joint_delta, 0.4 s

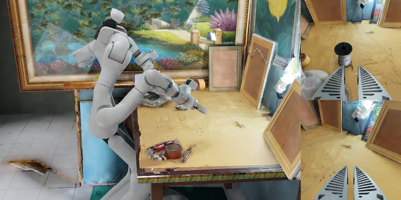R joints -96 -23 9 -163 16 -79 18, 293 -143 173, 72 36 -60, 48 -88 4, 18. L joints 126 18 -70 -166 -61 75 -18, 155 339 193, 67 -16 -73, -20 -98 3, 38. Base. Camera -173 -1702 823, 11 93 -34, 99 -12 0

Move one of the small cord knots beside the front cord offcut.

R669319440625954503211500 L602677426572501504442501 B500500499
